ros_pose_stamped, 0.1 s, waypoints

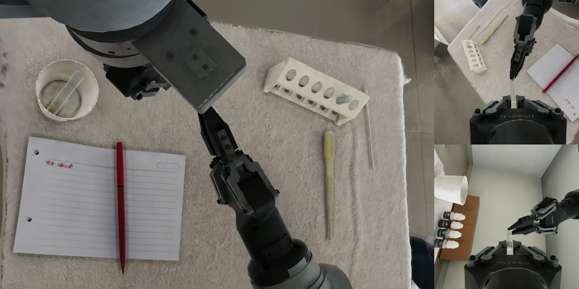R 420 -172 171, 79 60 11, -17 4 98, 11. L 445 -136 183, 7 -46 -89, -76 55 -35, 10. Camera 281 24 700, 18 -37 -91, 9 -92 39
right_pose: {position: {x: 0.4199, y: -0.1720, z: 0.1710}, orientation: {x: 0.255, y: 0.615, z: 0.642, w: 0.379}}
right_gripper: {position: 0.0108}
left_pose: {position: {x: 0.4447, y: -0.1362, z: 0.1828}, orientation: {x: 0.414, y: -0.878, z: 0.229, w: 0.068}}
left_gripper: {position: 0.0104}

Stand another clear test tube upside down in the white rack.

right_pose: {position: {x: 0.4206, y: -0.1723, z: 0.1711}, orientation: {x: 0.257, y: 0.616, z: 0.641, w: 0.380}}
right_gripper: {position: 0.0043}
left_pose: {position: {x: 0.4440, y: -0.1365, z: 0.1823}, orientation: {x: 0.414, y: -0.879, z: 0.228, w: 0.067}}
left_gripper: {position: 0.0241}
